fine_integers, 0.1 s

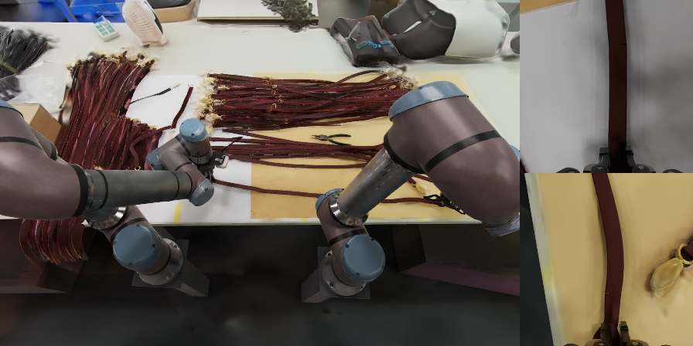R 265 -687 33, 0 1 -100, 99 -13 0, 10. L 319 183 24, 0 0 -100, -98 20 0, 15. Camera -176 -42 970, 49 3 -87, 5 -100 0
26511,-68667,3330,-23591,-20675,-67,972,31939,18335,2362,-19881,24309,25,1483

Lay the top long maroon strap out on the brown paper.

26375,-68746,2687,-23615,-20704,14,2965,31866,18354,1750,-19877,24310,12,3005
